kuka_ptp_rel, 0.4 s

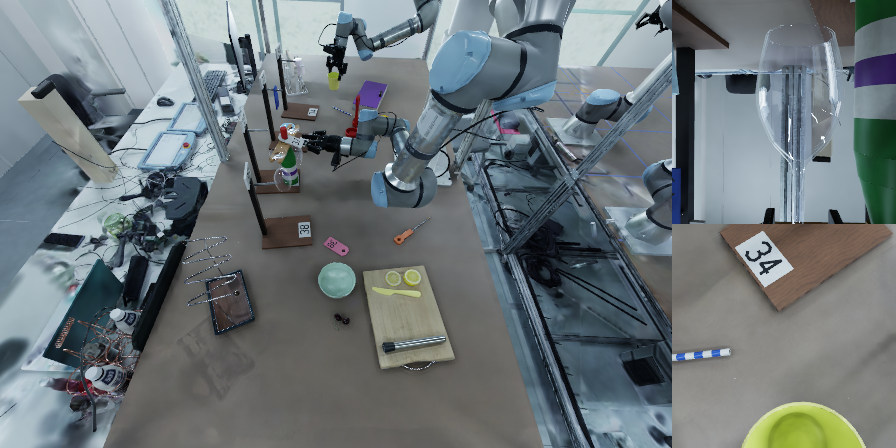R joints 67 -100 95 -44 133 -5, 460 -635 120, 16 20 -97, 75 -66 -1, 77. L joints -17 -141 -81 26 24 331, 570 61 193, 98 -17 0, 17 98 0, 39. Camera 403 1107 996, 1 -59 -80, -100 -4 2

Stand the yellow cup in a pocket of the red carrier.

R: PTP_REL {A1 2.05, A2 -0.25, A3 2.86, A4 -4.27, A5 1.26, A6 -2.32}
R: GRIP(36.0)
L: GRIP(39.9)
